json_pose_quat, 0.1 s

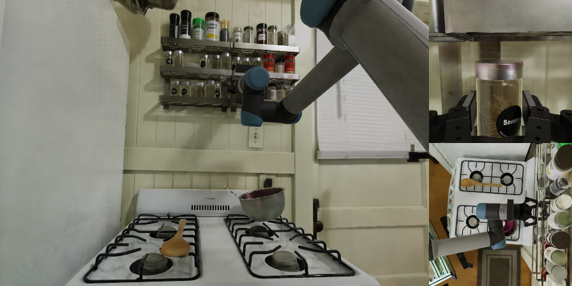R 804 26 544, 95 -28 15, -28 -96 0, 40. Camera -52 502 229, 92 -39 8, -39 -92 2
{"arm": {"position": [0.804, 0.026, 0.544], "rotation": [0.107, 0.646, -0.092, 0.751], "gripper": 0.040}}

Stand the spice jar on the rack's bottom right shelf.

{"arm": {"position": [0.802, 0.026, 0.543], "rotation": [0.107, 0.647, -0.093, 0.749], "gripper": 0.000}}
